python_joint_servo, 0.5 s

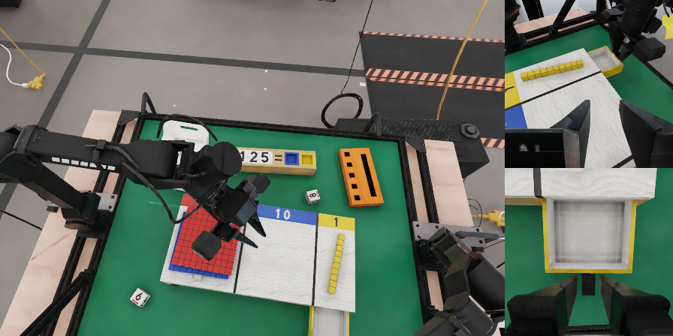R joints 44 124 102 -76 6 -44, -247 -163 70, 18 -2 -98, -4 -100 1, 25. L joints 3 90 75 -25 27 20, -58 15 243, -43 -70 -56, -86 51 1, 23. Camera -198 21 824, 45 3 -89, 9 -100 2
right.servo_j([0.762, 2.170, 1.785, -1.322, 0.113, -0.771])
right.gripper.move(0.025)
left.servo_j([0.051, 1.576, 1.312, -0.434, 0.478, 0.349])
left.gripper.move(0.023)

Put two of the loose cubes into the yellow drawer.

right.servo_j([0.681, 2.053, 1.820, -1.474, 0.098, -0.713])
right.gripper.move(0.026)
left.gripper.move(0.024)
